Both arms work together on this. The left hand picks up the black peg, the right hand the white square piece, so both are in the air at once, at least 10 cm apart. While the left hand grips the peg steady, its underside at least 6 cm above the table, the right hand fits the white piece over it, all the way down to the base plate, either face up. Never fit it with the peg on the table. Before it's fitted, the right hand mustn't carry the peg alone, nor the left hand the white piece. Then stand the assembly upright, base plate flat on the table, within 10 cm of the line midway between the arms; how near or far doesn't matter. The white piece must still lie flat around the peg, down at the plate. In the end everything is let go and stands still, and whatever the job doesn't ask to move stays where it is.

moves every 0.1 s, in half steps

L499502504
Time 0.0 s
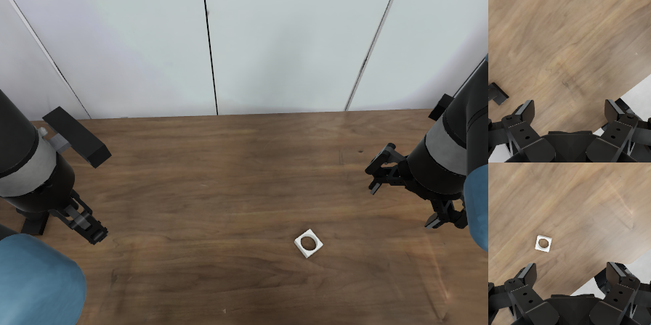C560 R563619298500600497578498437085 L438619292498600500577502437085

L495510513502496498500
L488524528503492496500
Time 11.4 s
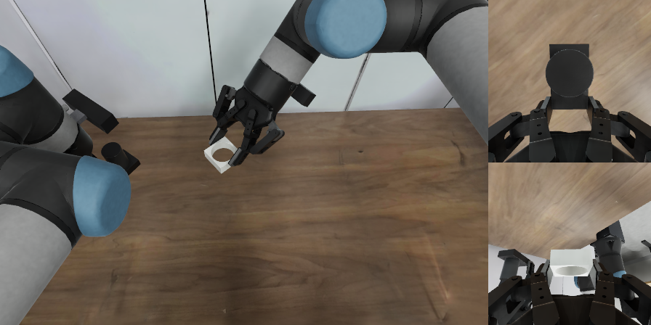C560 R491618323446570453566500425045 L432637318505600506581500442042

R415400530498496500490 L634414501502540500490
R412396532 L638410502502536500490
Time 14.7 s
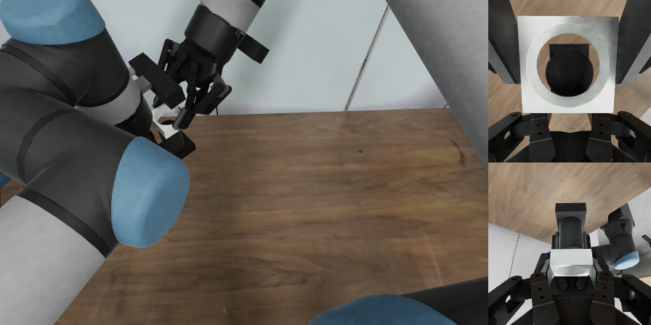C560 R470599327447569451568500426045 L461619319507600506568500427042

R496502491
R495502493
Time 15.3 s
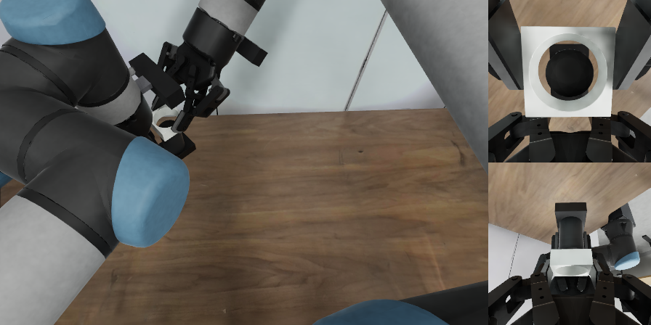C560 R469600327447569451568500426045 L461619319507600506568500427042

R501502496
hold
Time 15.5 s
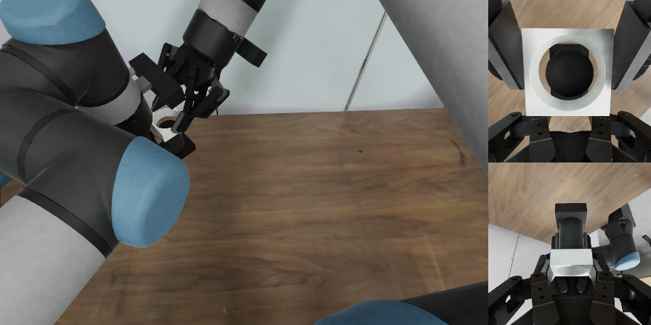C560 R469600327447569451568500426045 L461619319507600506568500427042

hold
hold
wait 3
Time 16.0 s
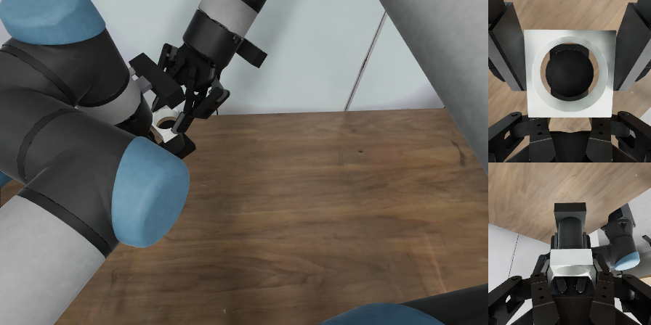C560 R469600327447569451568500426045 L461619319507600506568500427042

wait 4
R500506502
R498510502500498498490
R498512502
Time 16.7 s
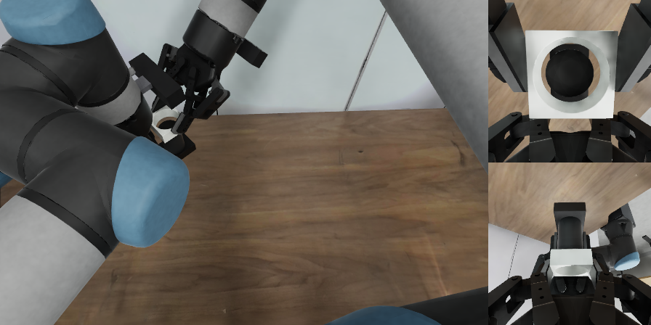C560 R469600326447569452568500426045 L461619319507600506568500427042

R498514500
R500516500
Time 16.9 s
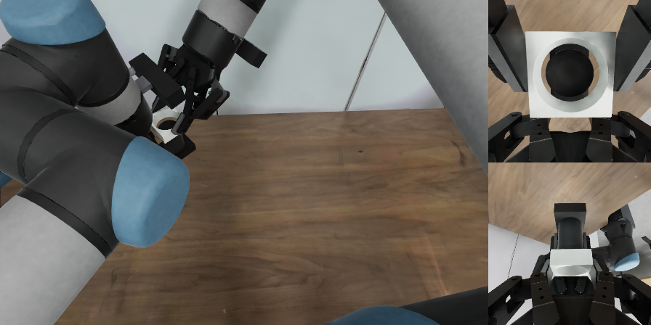C560 R469600326447570452568501427045 L461619319507600506568500427042

R500518500
R500524500
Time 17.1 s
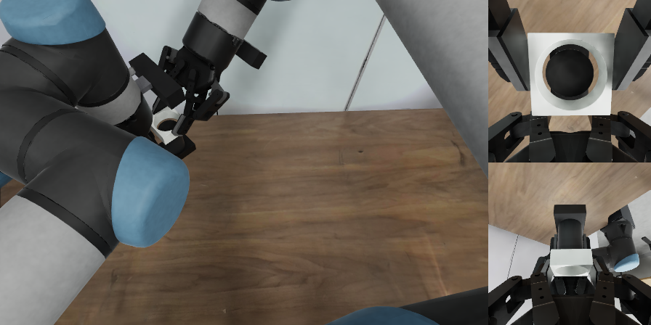C560 R469601326447570452568500427045 L461619319507600506568500427042

R500528502
R500534502
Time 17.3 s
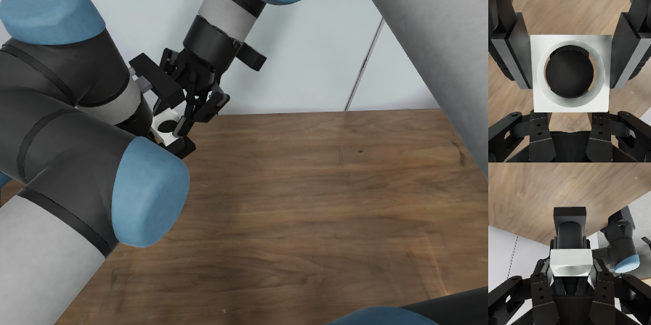C560 R469602326447570452568500427045 L461619319507600506568500427042

R500540502
R500546502
